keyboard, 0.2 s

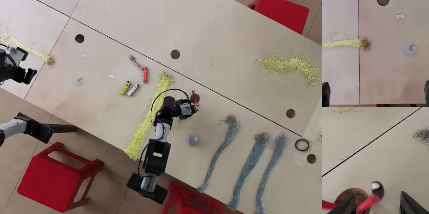R 198 1477 126, 90 36 26, 25 8 -97, 45. L -566 1215 273, 20 89 41, 89 1 -46, 98. Camera 1523, 1 100 8, 100 -2 0

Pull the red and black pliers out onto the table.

R> d5 f2 w2 i1 l1 x1
